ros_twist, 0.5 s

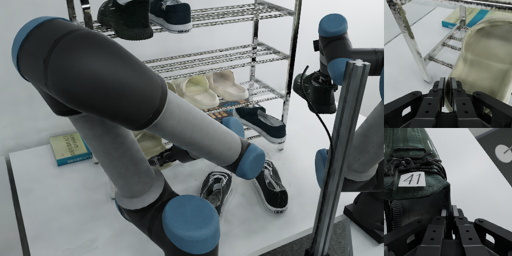R 340 -377 274, 30 -47 -83, -53 -81 26, 5. L 362 248 144, 66 50 -56, 55 -83 -10, 7. Camera -544 555 787, 79 -37 -49, -42 -91 0

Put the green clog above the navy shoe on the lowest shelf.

right_twist: {linear: {x: 0.000, y: 0.000, z: 0.000}, angular: {x: 0.00, y: 0.00, z: 0.00}}
right_gripper: {position: 0.000}
left_twist: {linear: {x: 0.031, y: 0.073, z: -0.033}, angular: {x: 0.08, y: -0.13, z: 0.13}}
left_gripper: {position: 0.000}
